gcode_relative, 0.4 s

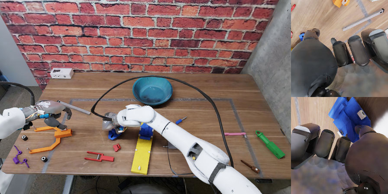R 542 188 33, 23 -12 -97, -42 -91 0, 15, tips -16 -144 244, -15 -167 245, -3 -137 150, 18 -140 143, 34 -151 127. L 485 381 197, 1 -10 -99, 100 3 1, 35, tips -47 144 238, -46 186 238, -19 146 142, 0 150 131, 19 159 122. Camera 41 8 890, 66 1 -75, 2 -100 0

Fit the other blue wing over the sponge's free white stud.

T1 G91 G1 X-1.1 Y-32.3 Z38.2 A0.0 B0.0 C0.0 S0.0
T2 G91 G1 X-21.3 Y-94.1 Z-27.2 A-15.8 B-1.9 C-8.6 S36.8
